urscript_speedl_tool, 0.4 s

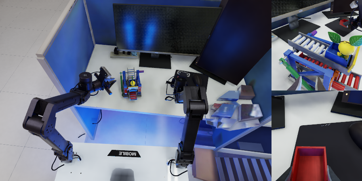R 326 880 677, 29 42 86, 95 0 -32, 37. L -110 758 581, 76 28 58, 60 3 -80, 16. Camera 946, 2 83 56, 100 -3 0

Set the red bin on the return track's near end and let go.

speedl(in_tool([-0.041, -0.106, -0.198, 0.21, -0.08, -0.11]), a=5) # right
rq_move(184) # right
speedl(in_tool([0.000, 0.000, 0.000, 0.00, 0.00, 0.00]), a=5) # left
rq_move(207) # left
